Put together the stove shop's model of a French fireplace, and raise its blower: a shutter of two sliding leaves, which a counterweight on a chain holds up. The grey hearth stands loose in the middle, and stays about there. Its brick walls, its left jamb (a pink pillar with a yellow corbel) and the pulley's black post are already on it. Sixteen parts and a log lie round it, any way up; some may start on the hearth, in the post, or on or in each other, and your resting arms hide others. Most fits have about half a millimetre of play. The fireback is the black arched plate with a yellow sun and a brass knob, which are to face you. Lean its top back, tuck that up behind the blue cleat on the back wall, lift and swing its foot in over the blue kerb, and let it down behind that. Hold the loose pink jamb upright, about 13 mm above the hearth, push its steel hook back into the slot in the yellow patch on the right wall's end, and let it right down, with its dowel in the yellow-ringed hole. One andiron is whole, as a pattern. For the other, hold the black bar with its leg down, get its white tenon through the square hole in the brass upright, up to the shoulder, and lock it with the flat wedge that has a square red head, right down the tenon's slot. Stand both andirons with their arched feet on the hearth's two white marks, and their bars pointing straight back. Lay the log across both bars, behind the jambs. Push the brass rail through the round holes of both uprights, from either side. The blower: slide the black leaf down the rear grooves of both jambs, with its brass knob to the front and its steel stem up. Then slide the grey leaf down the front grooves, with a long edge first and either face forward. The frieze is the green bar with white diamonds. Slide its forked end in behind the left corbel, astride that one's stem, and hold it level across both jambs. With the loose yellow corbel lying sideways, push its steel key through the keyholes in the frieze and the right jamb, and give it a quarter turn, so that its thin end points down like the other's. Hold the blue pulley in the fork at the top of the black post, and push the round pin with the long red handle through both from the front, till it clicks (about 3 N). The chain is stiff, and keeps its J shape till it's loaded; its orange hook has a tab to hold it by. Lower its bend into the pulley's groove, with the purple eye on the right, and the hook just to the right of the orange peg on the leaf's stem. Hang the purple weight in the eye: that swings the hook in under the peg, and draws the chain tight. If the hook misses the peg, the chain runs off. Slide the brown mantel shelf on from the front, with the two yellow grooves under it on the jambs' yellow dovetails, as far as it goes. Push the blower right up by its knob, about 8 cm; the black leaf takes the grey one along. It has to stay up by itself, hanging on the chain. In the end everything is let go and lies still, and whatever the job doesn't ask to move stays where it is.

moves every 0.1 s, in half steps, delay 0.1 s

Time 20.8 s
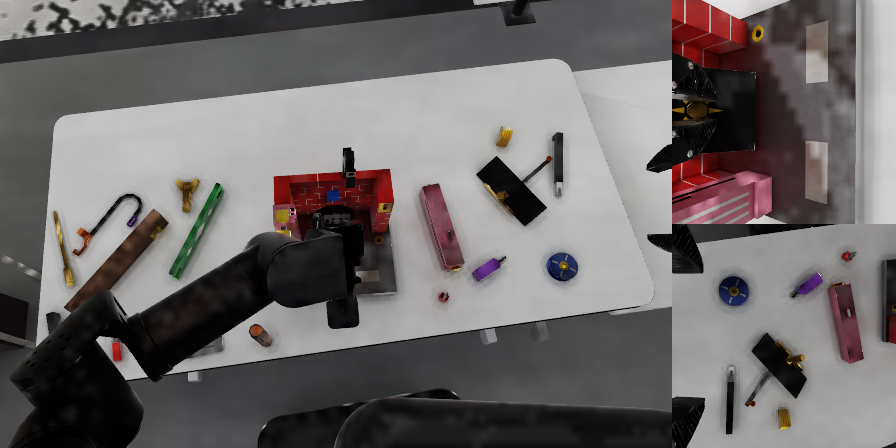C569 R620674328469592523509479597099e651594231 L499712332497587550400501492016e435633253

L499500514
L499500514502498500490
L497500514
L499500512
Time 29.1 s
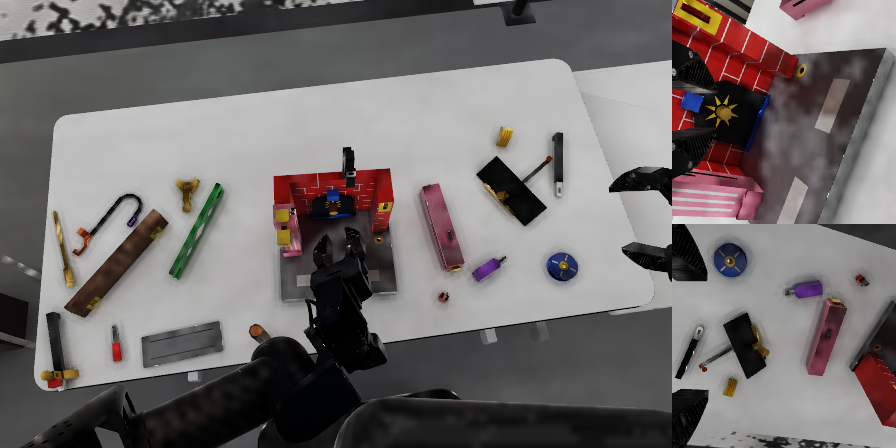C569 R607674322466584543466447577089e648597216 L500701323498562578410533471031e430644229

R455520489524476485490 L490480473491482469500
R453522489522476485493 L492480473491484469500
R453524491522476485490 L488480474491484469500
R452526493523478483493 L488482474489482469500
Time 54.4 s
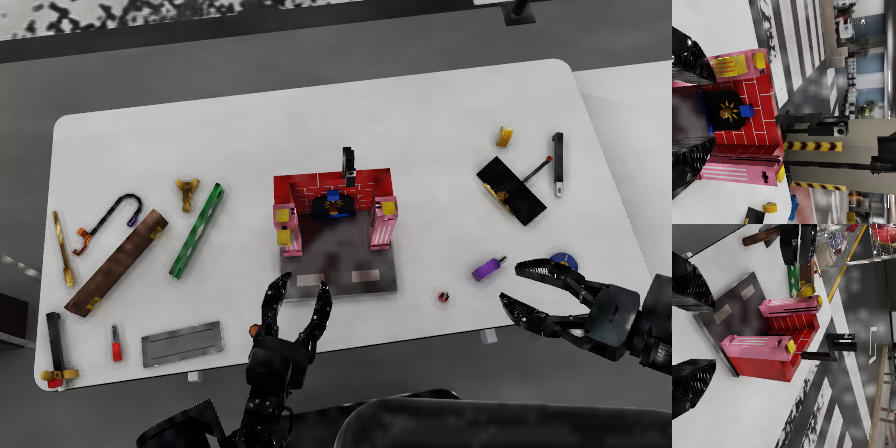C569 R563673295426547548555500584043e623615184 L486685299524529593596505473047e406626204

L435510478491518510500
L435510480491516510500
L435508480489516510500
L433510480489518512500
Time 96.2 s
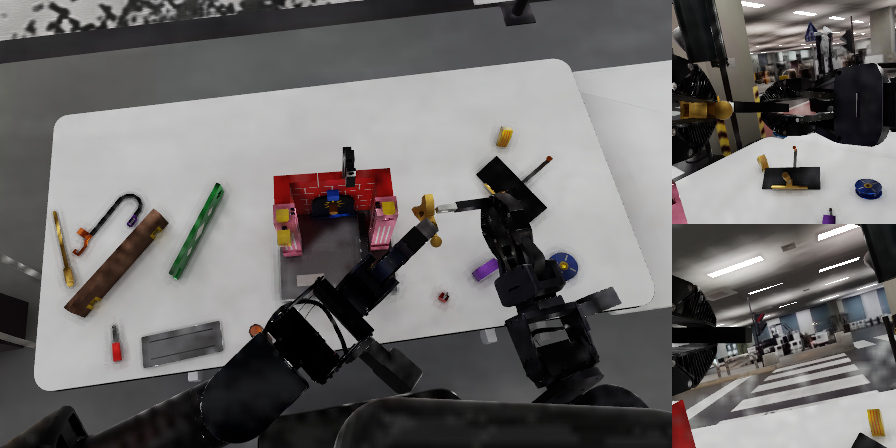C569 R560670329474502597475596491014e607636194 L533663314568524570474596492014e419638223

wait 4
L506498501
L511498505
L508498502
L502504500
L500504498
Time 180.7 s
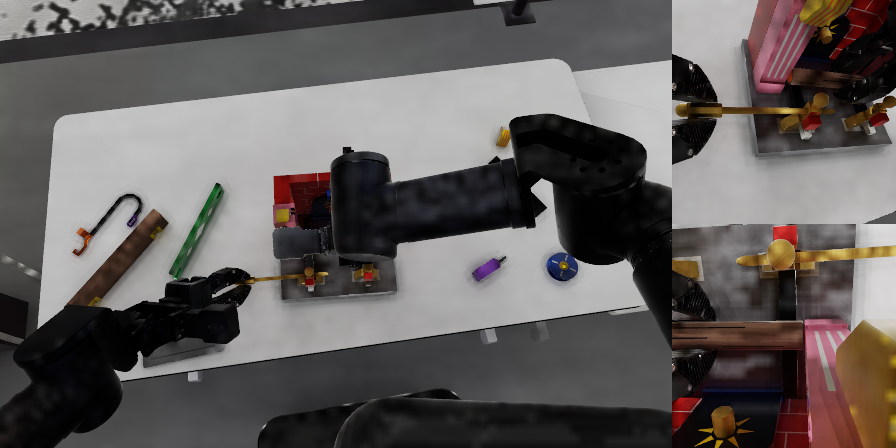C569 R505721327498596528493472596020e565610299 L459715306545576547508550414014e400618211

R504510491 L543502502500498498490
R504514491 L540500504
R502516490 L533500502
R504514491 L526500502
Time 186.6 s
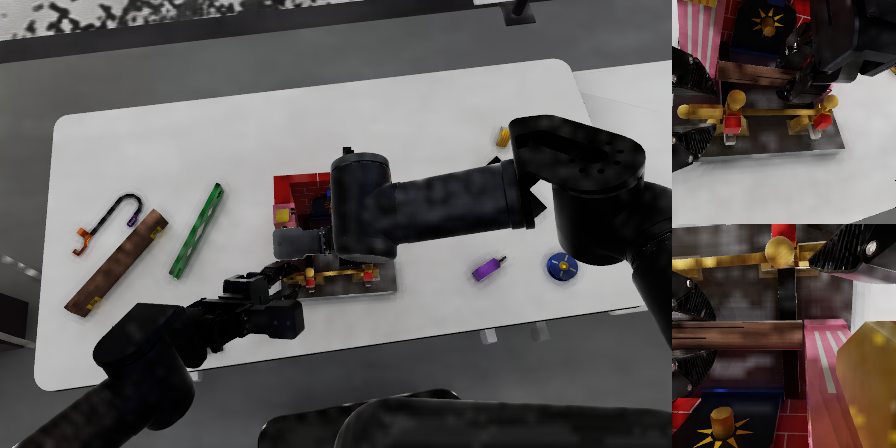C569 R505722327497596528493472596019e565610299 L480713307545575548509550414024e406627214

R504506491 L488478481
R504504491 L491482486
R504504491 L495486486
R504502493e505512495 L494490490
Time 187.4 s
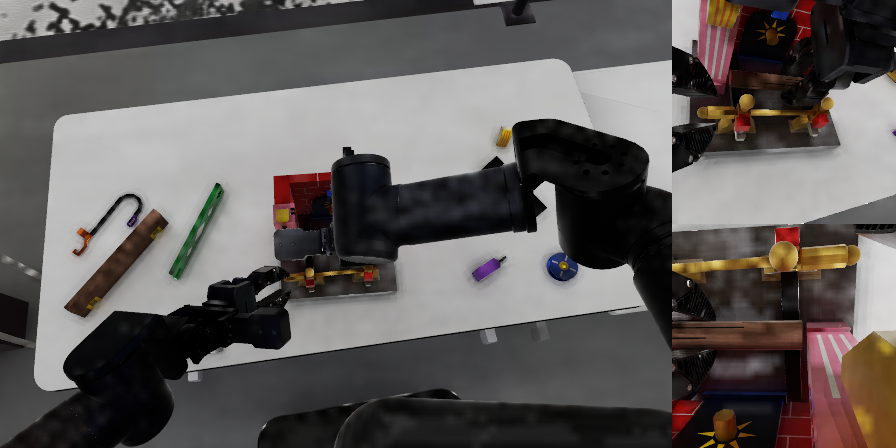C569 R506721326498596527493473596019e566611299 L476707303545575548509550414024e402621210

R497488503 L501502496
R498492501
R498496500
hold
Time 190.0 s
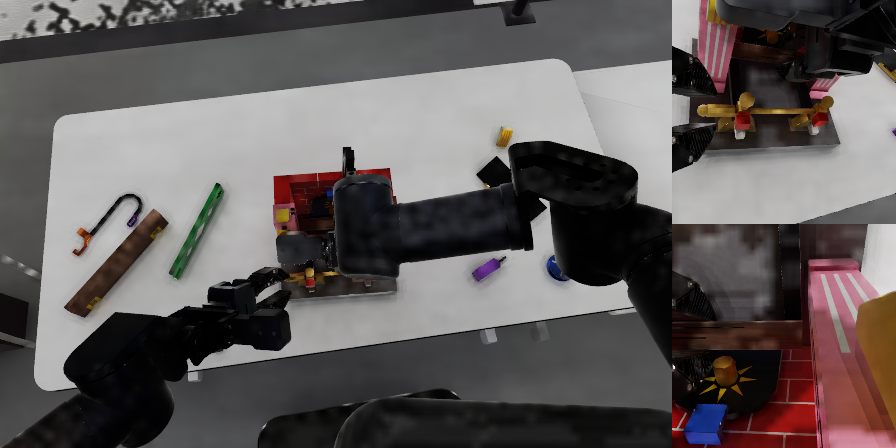C569 R505720339495584554493445584019e566617296 L477708303545575548509550414024e402621210

R501504504e500512492
Re499512494
hold
hold
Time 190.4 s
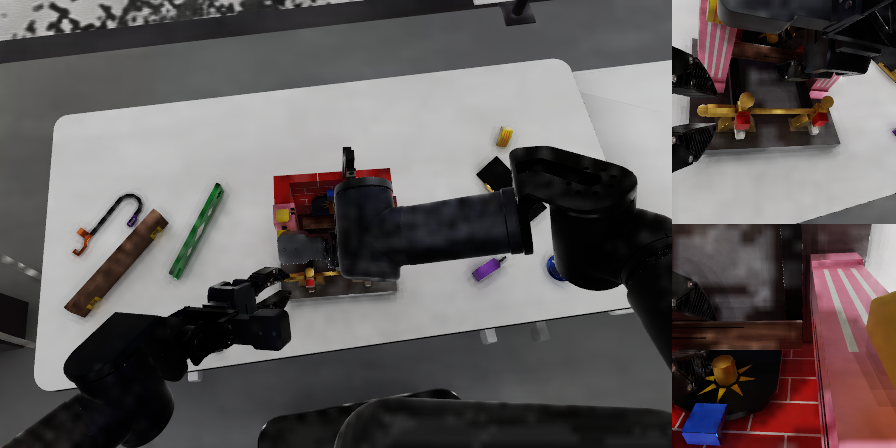C569 R505721340495583555493445583019e567618295 L477708303545575548509550414024e402621210

hold
R498500500500500500514
R498500500500500500508
R500500500500500500506
R499498504
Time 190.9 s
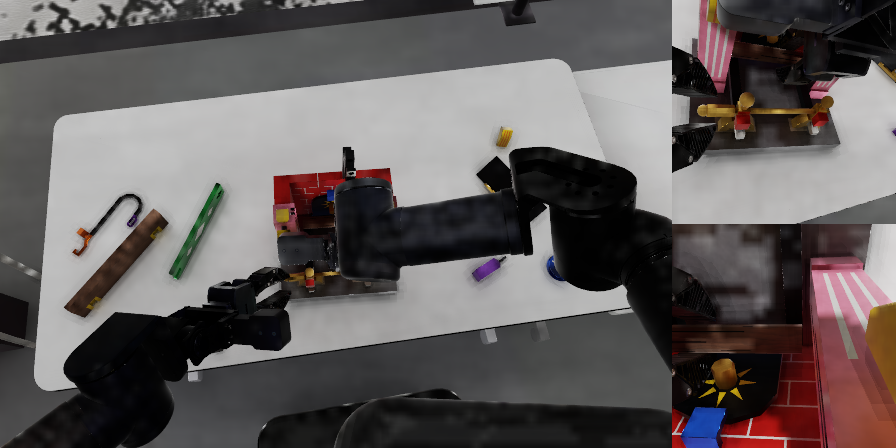C569 R505721340495584555493445583026e567618295 L477708303545575548509550414024e402621210

R499498506
R499498504
R499498504
R499498504
R499498504
R499498504
R499498504
R499498504
R499498504
R499498504
R501472486
R503446470
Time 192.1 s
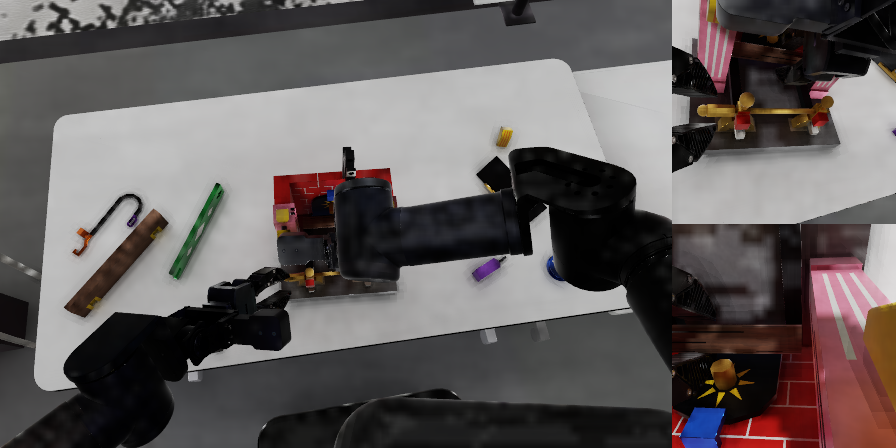C569 R505720339495583555493445583026e568619295 L477708303545575548509550414024e402621210

R494434441491506510500
R485432424485510521500
R486436421479512528500
R488440423478512530500e564502497
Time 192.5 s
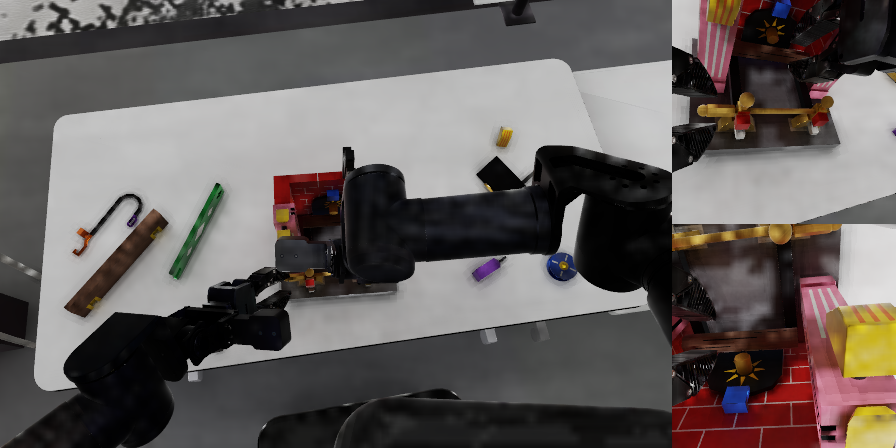C569 R505707329491586551502449586026e576619295 L477708303545575548509550414024e402621210

R502444431480510532500e580488501
R513446439482506533500
R534454453484502531500
R544462453486496534500
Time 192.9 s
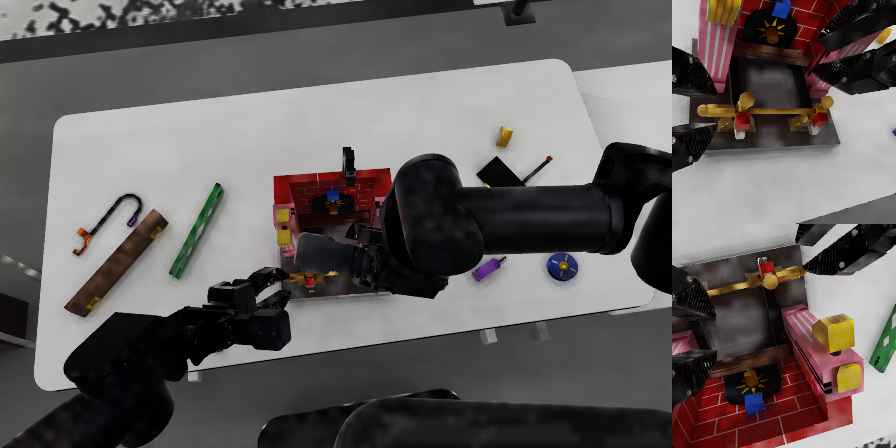C569 R506696316474588540518463591026e594618294 L477708303545575548509550414024e402621210

R536478472493498521500
R543488475494494517500
R553488478492488523500
R571492486494492517500
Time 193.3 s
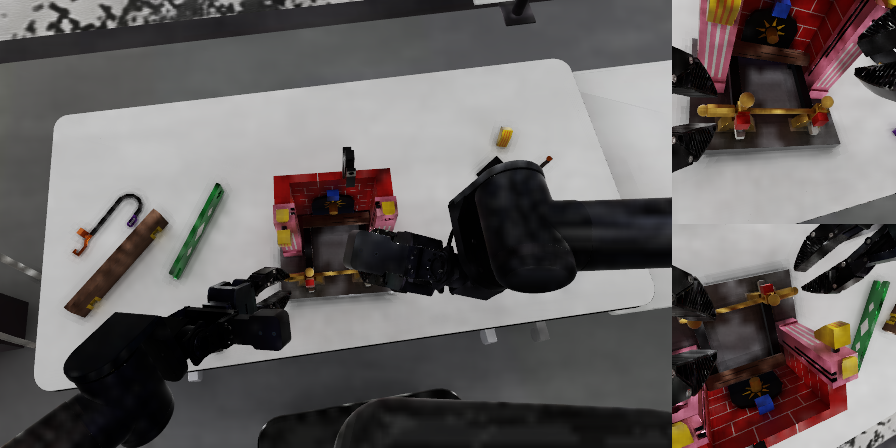C569 R514690312457583534520472594026e615612287 L477708303545575548509550414024e402621210

R565492487495490513505
R567492494497486514505
R572496499497488512500
R570502507495486503500
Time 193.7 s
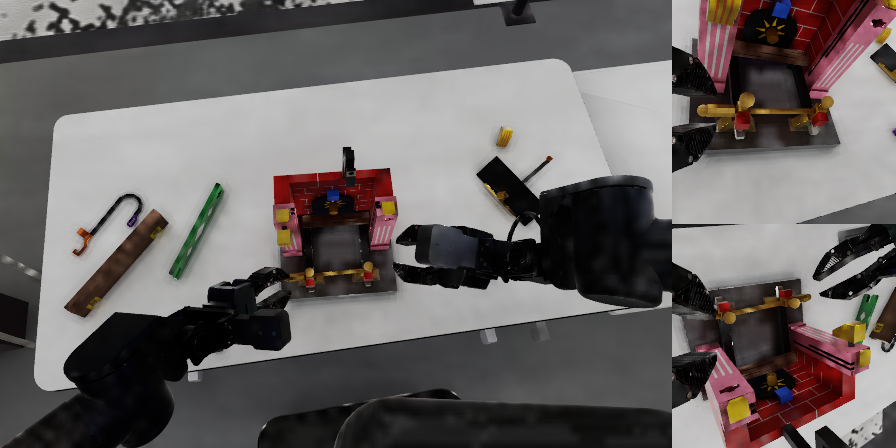C569 R527688312445578528515476596030e634601275 L477708303545575548509550414024e402621210

R570506515495484497500
R566504524499486498500
R563510530498484493500
R561518535497482487500
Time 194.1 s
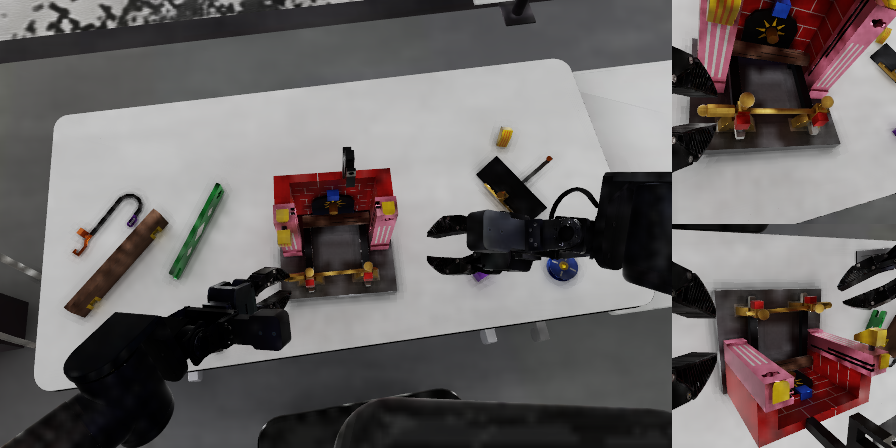C569 R541688315442579519502478598031e641594268 L477708303545575548509550414024e402621210

R558516541499484487500
R554520540497482487500
R554524542497482485500
R545522542499484485500
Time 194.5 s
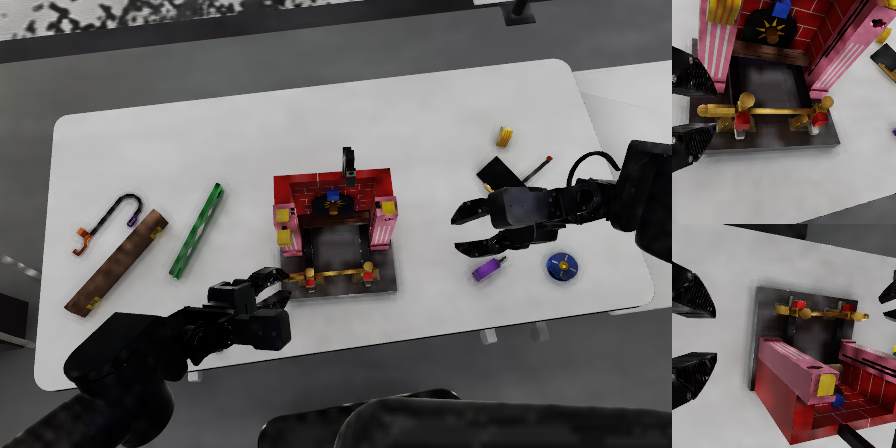C569 R552692323449585511487480597031e641593269 L477708303545575548509550414024e402621210

R544524539498482483500
R545528542496480483500
R542526541497484485500e478522522
R544528541498484483500e476524523
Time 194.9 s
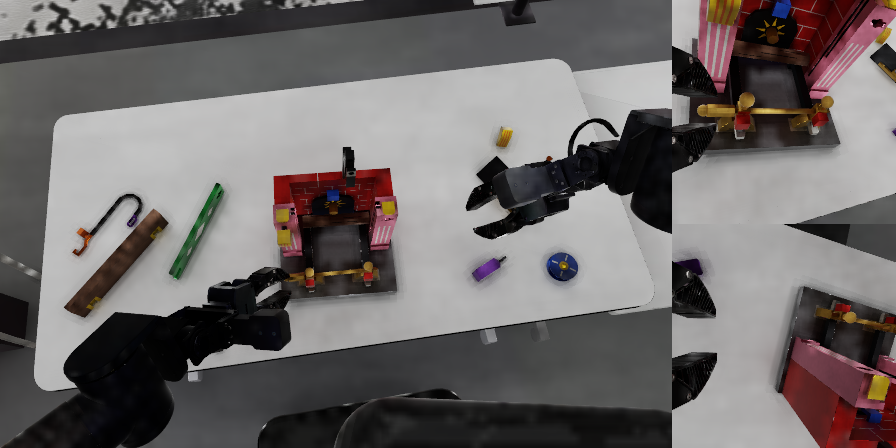C569 R562697332458591503471483594031e637595274 L477708303545575548509550414024e402621210

R543530543496482483500
R537526542497484485500
R541524543497484485500
R542528539498482483500
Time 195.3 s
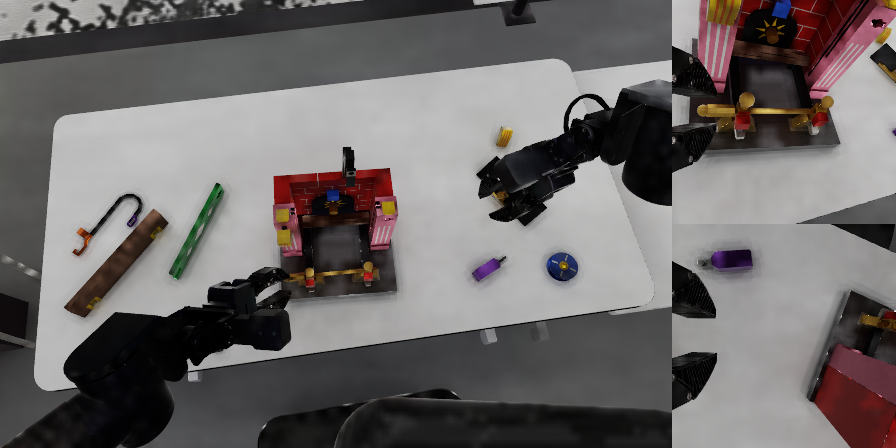C569 R570702340469595497458489590031e631599280 L477708303545575548509550414024e402621210

R540526538497484485500
R524516520498492491500
R521514517498494491500
R521514515498492491500
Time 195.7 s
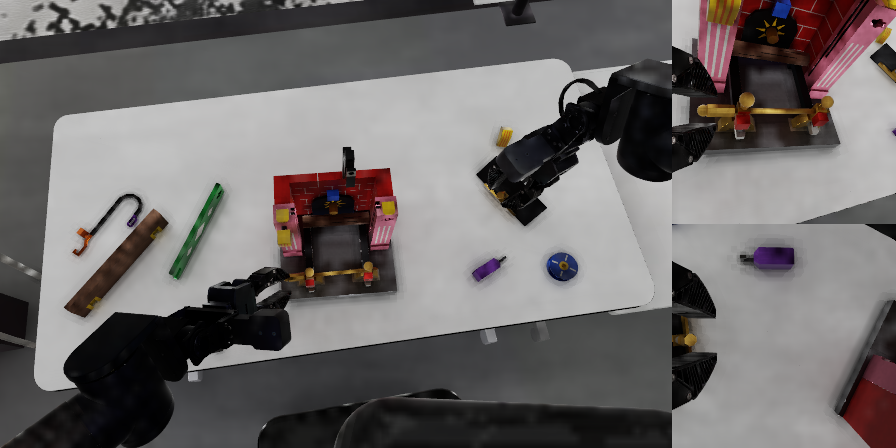C569 R577706347479597494449494586031e625601285 L477708303545575548509550414024e402621210

R519514517498492493500
R518512512498494493500
R512510509499494494500
R509508506499494496500
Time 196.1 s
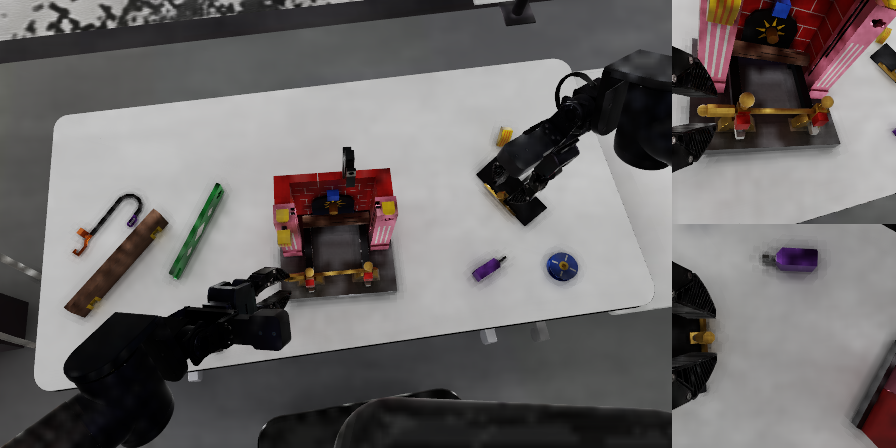C569 R581708351484598492444497583031e620603288 L477708303545575548509550414024e402621210

R509508504499496496500
R511508507499496496500
R509508506497496495500
R507506504
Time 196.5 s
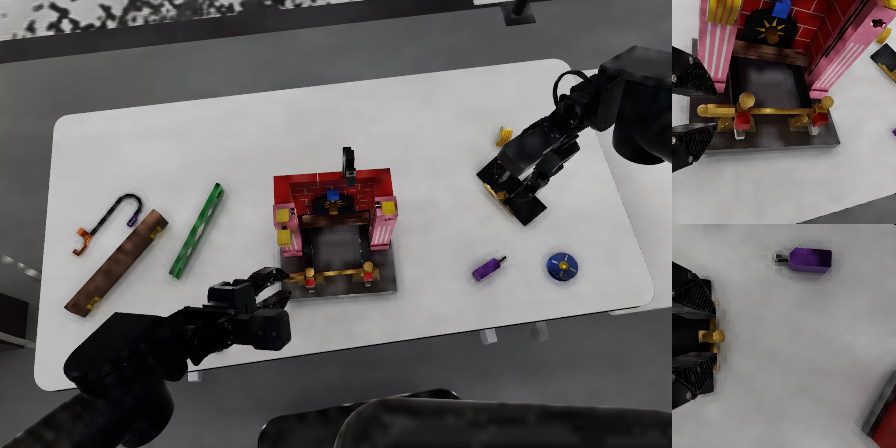C569 R583709353487599492442499581031e618604290 L477708303545575548509550414024e402621210

R502504499
R501502496
R499502496
R499502496
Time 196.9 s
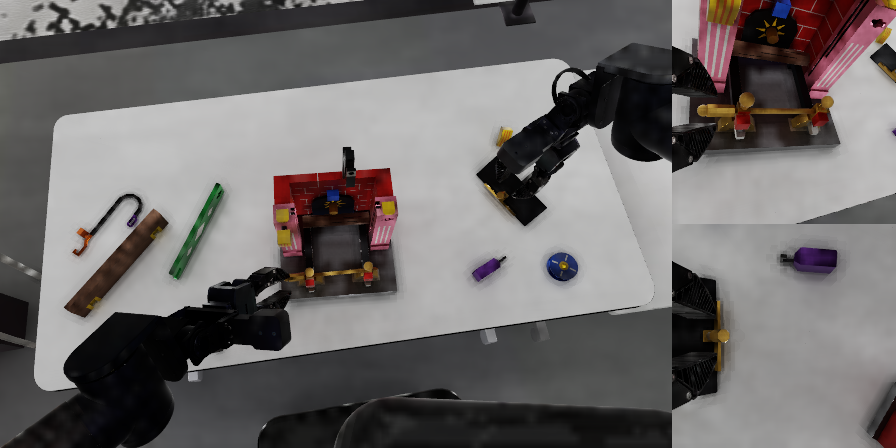C569 R584710353488599491441500581031e616604291 L477708303545575548509550414024e402621210

R499502496
R499502496
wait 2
R498518500
R498532500500498502500
R499536498
R504524499
R502520500
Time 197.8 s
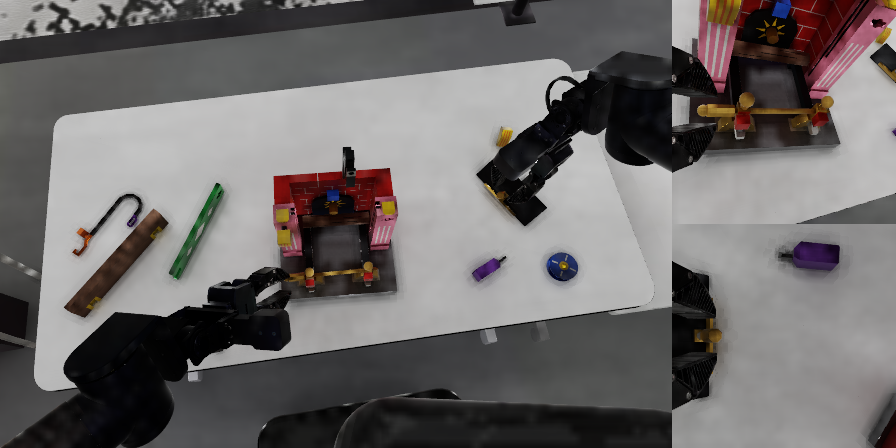C569 R583715353487599491440500580031e613607292 L477708303545575548509550414024e402621210

R500518500
R500518498
R502516499
R502510500
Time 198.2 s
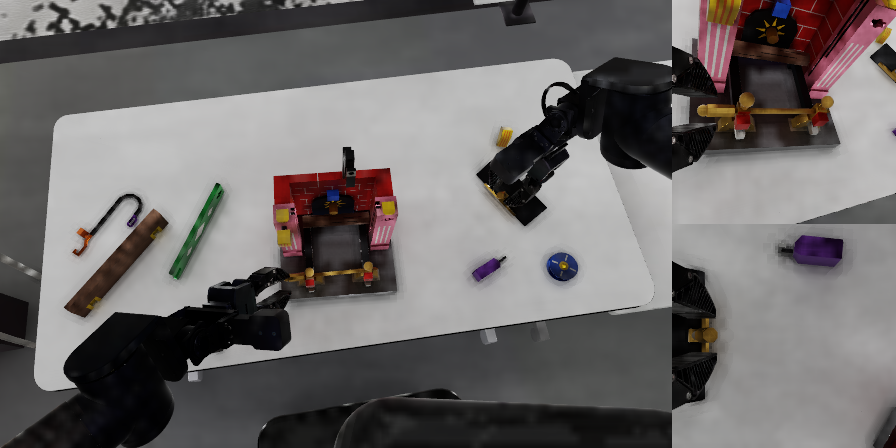C569 R583718353487599491440500580031e610609292 L477708303545575548509550414024e402621210

R500512500
R500514500
R500514498
R502508499500500500469
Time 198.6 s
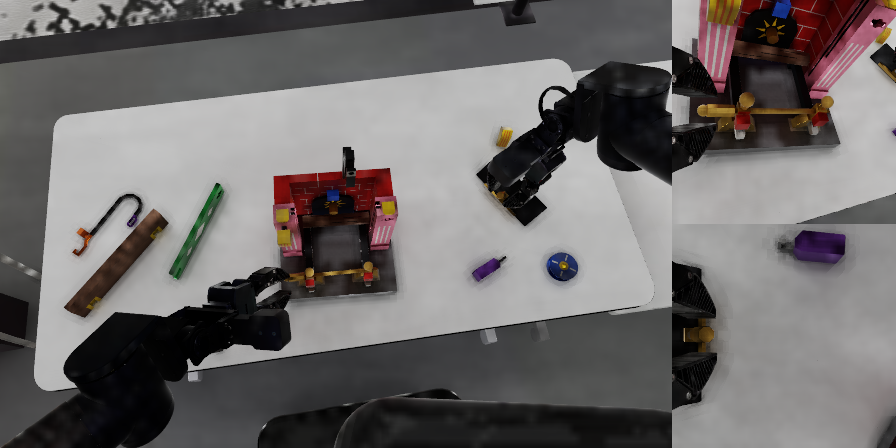C569 R582720353487599491440500580031e608610292 L477708303545575548509550414024e402621210

R502504500500500500469
R502502500500500500479
R500502500500500500487
R500502500500500500487
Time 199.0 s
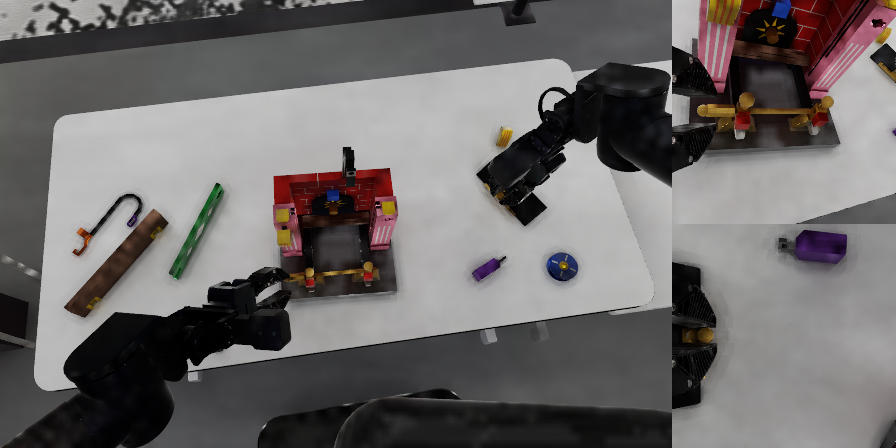C569 R583721353487599490440500580014e607611293 L477708303545575548509550414024e402621210

R500502500500500500487
hold
hold
hold
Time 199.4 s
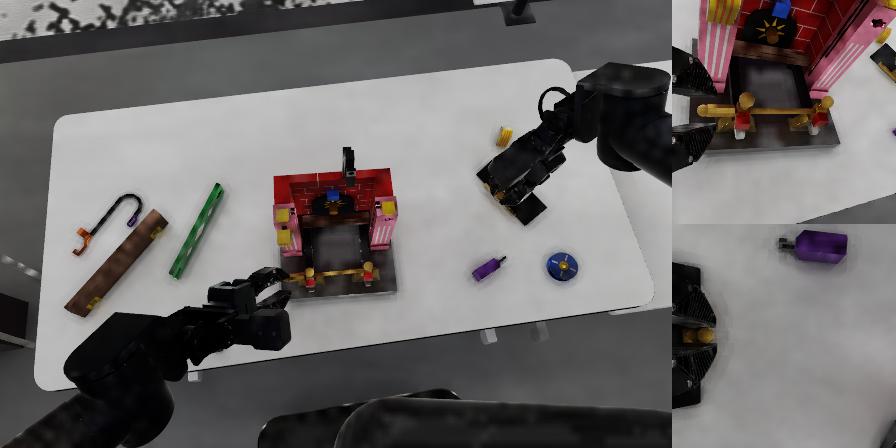C569 R583721353487599490440500580014e608610292 L477708303545575548509550414024e402621210

hold
R500482498 L501492496492486498500
R500464498 L500484490486474499500
R494444490504494501490 L509478488488474497500
R484434480508488502490 L511478488488474497500
R483446477505488503490 L508484492492480498500
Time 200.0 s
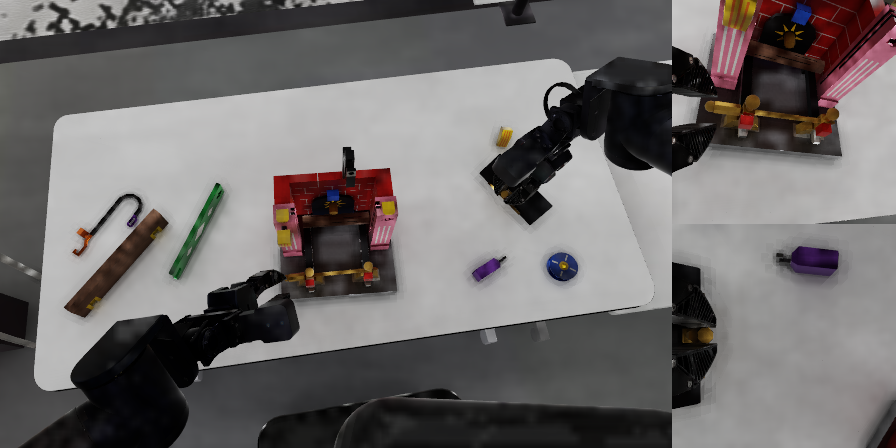C569 R582714350488599491438500578014e615606290 L476706301537579548525542412024e403623209

R475458465505484503490 L510480494495484497500
R474462455508478502490 L504482491493480496500
R469462447509476504490 L504480493493480494500
R467462449509476504490 L503476486496480491500
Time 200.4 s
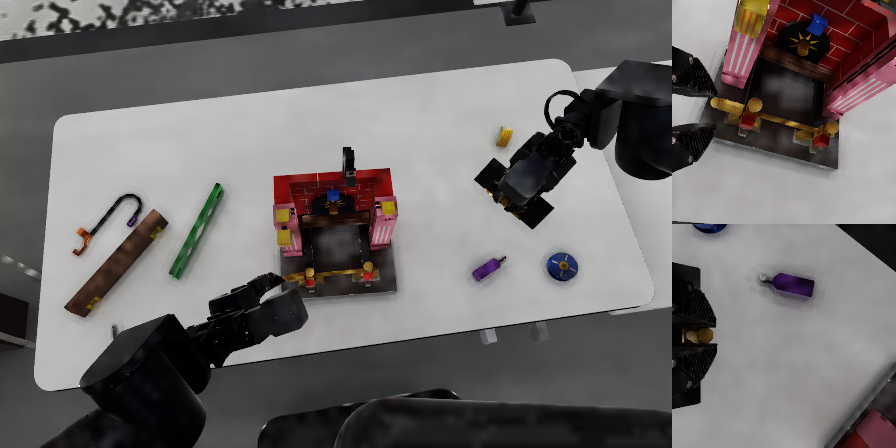C569 R578706342487599494428495569014e625600285 L476703299532582548538536415024e405625208

R468462447509474504490 L497472485498480489500
R467462451509476504490 L498474483499482487500
R466462453511478505490 L493474486504484484500
R462462454514476503490 L488474483505486481500
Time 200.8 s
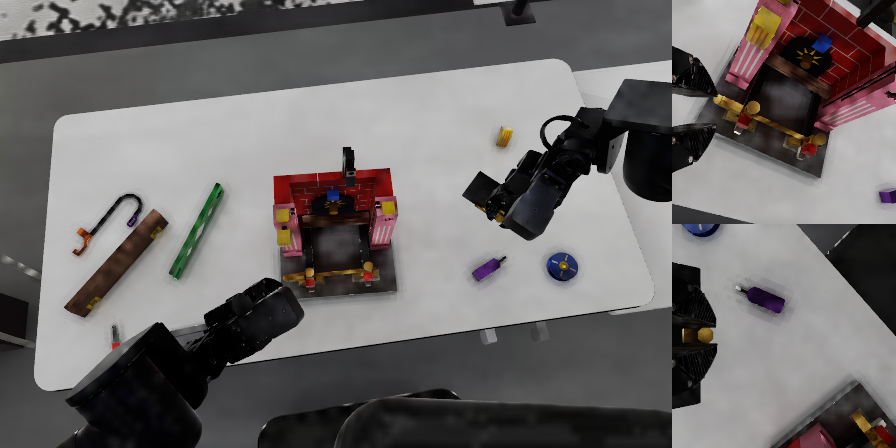C569 R572699331486599498417490555014e633596279 L476697296532579552552531420024e405625202

R461464456514476503490 L486476482504488483500
R457462457513478505490 L483478486504488483500
R455460458514478503490 L483480484503488478500
R456464463514478503490 L481484485502490482500
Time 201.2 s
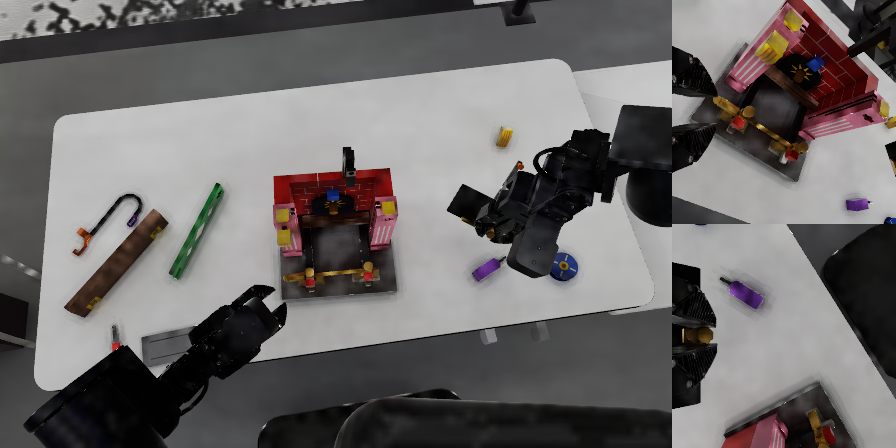C569 R564692322484599504409483539014e637593275 L474692292539572557563525426024e402619193

R451464464516480504490e510504484 L477486484502490482500e491462461
R451464465517480504490e507506487 L478482482503490478500e491458461
R446464467516480504490 L474486479503490480500
R445464470516480502490 L470484478502492482500
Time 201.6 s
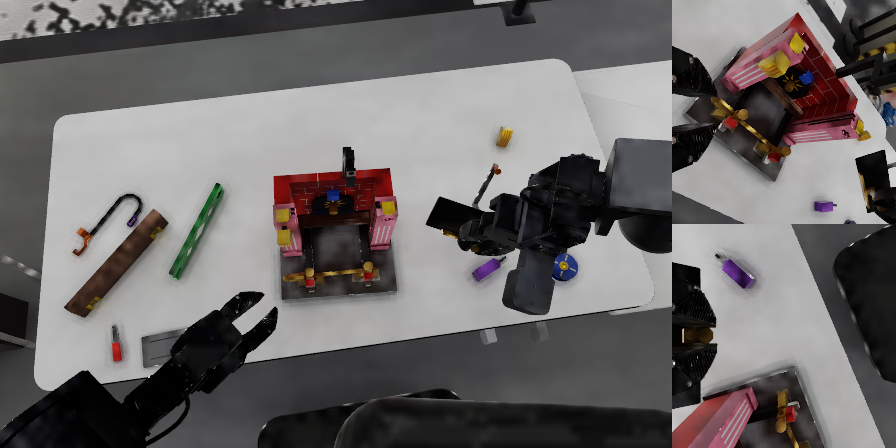C569 R554686314481597512405479523014e638593273 L471687289545564562571516432024e400610185

R441464471518480502490 L471480475503494480500
R441466471517482504490 L471480475505496481500
R441470471518482502490 L471482475503496480500
R437470470518482500490 L469480474503494478500
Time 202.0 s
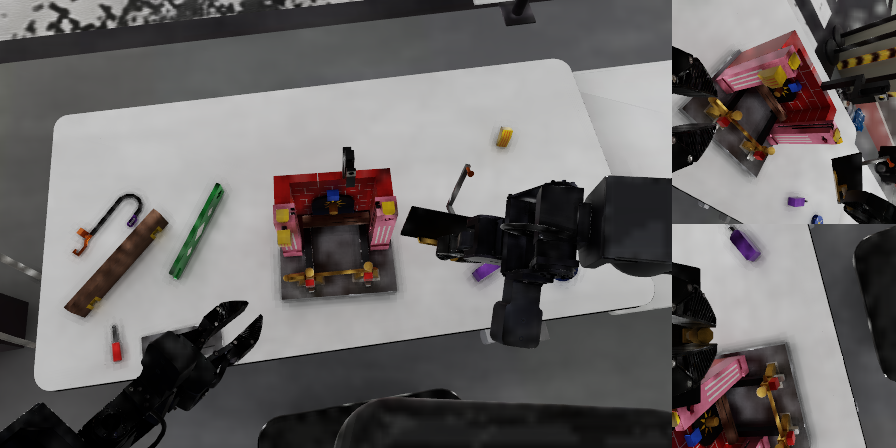C569 R543679309478595522403476507014e637594274 L467682285552554566575507434024e399602179

R437470470518482502490 L471480476505494479500
R439472471518482500490 L479492485502496490500
R439472471521482499490 L489500495
R437474470518482500490e461540524
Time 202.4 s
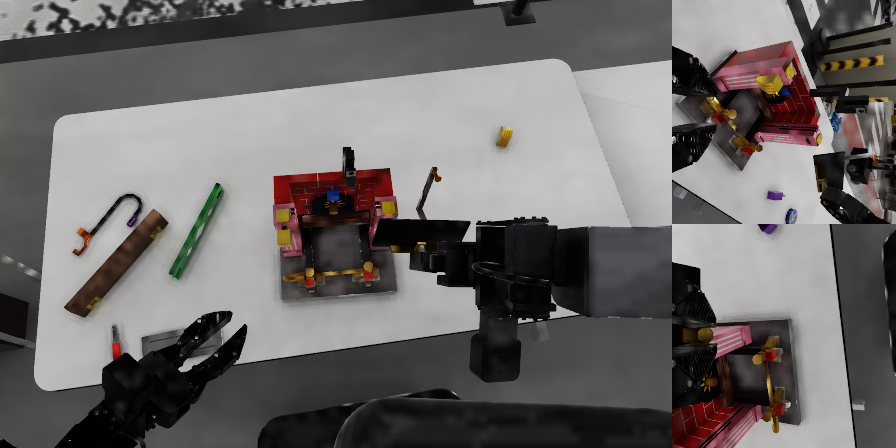C569 R531674304475591532403477491014e631599280 L462679281556547568577500436024e402600172

R439478471519484498490e453546524
R434476474521484499490
R438478475518486500490
R437484489521492497490
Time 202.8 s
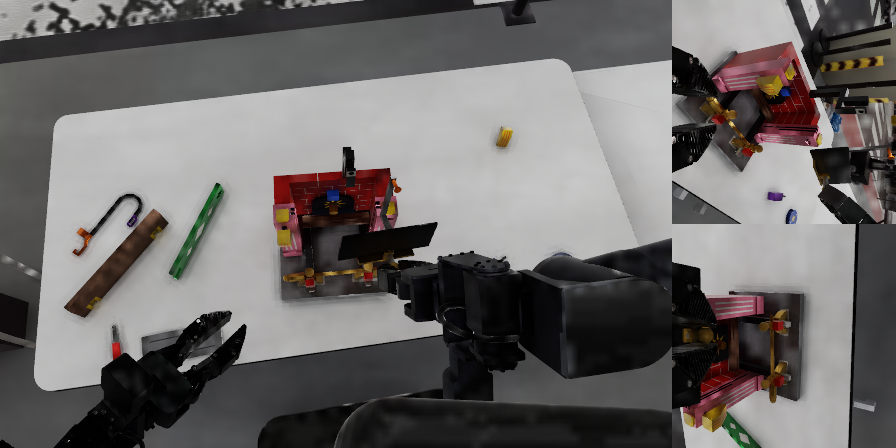C569 R519669299473586543405482476014e620608286 L462679281556547568577500436024e402600172

R430488502526494494490
R440494502522496495490
R459506527518506494490
R465514551516516492490
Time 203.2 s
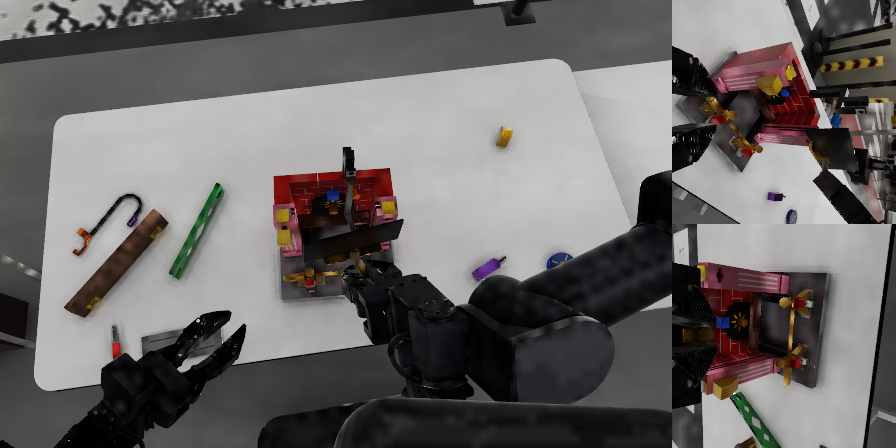C569 R507667299475579556405490471014e604615291 L462679281556547568577500437024e402600172

R468512556516518494490
R475514554514518495490
R483516554509518496490
R486514548507516498490
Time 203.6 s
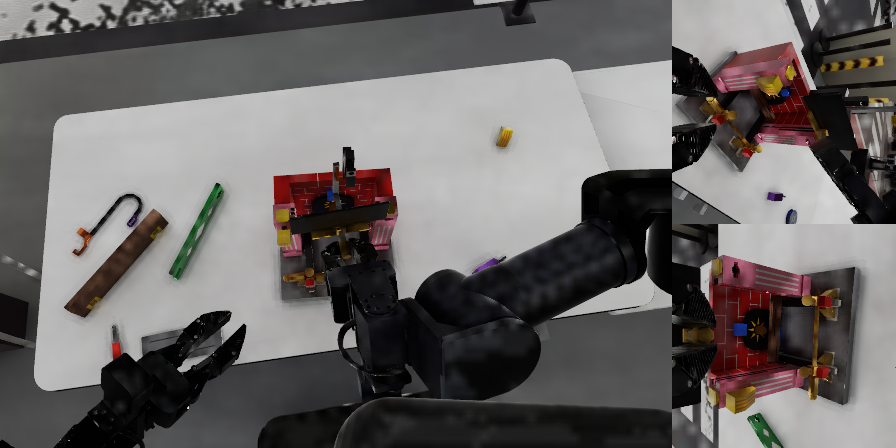C569 R502671310486574565402498482014e592619293 L462679281556547568577500437024e402600172

R490508541507512498490
R494504523504508499490
R496506517
R496510517
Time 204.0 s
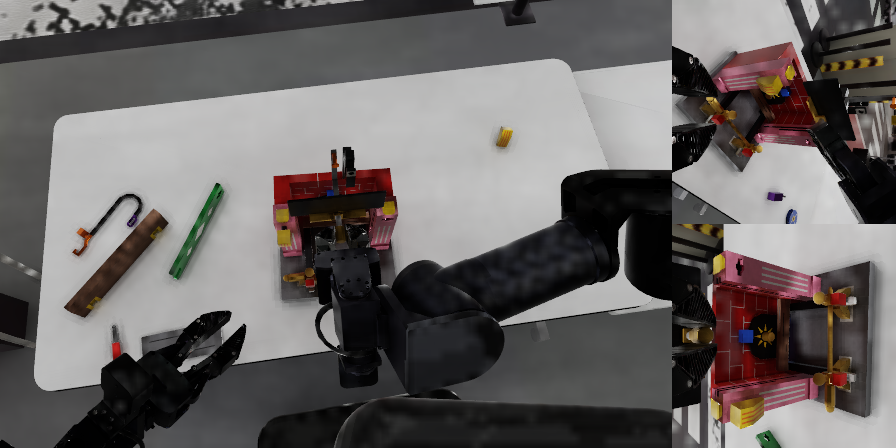C569 R501673316493572569401501489014e588620293 L462679281556547568577500436024e402600172

R498510518502502500490
R499510514
R495508511
R497508512502502500490
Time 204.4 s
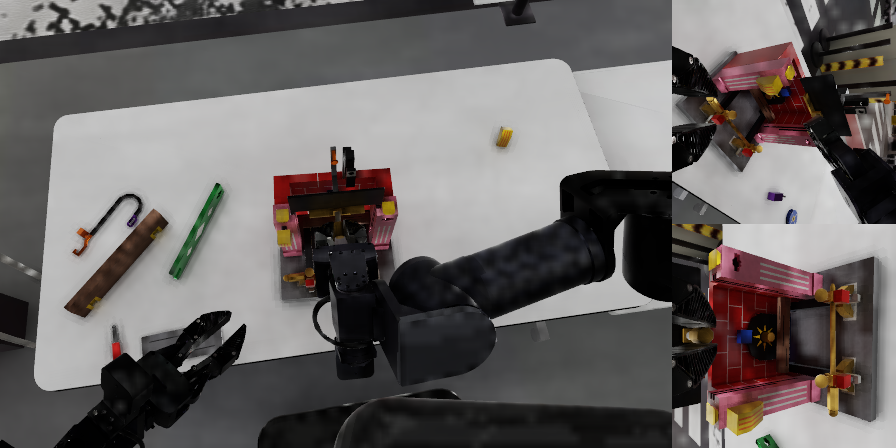C569 R500676318493572569401501490014e587621293 L462679281556547568577500436024e402600172

R497508512
R498508510
R499502506
R498498501
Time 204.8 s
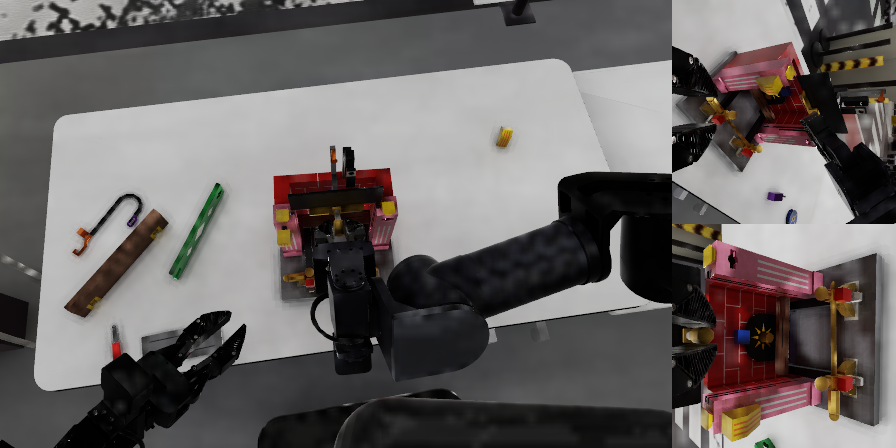C569 R500678320494572569400501490014e587621293 L462679281556547568577500436024e402600172

R498496501
R498496501
R498496501
R498496501
R498496501
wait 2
R499504504501502502490
R499510506
R500512502
R500506500
